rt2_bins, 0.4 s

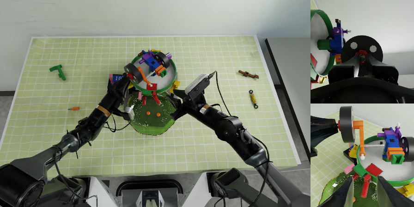R 284 -90 291, 67 59 -45, 66 -75 1, 26. L 360 76 267, 83 -55 5, -4 2 100, 12. Camera -3 1 868, 41 -4 -91, -4 -100 3

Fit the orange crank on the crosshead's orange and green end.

0 128 128 128 128 128 128 187 133 124 120 130 131 128 255
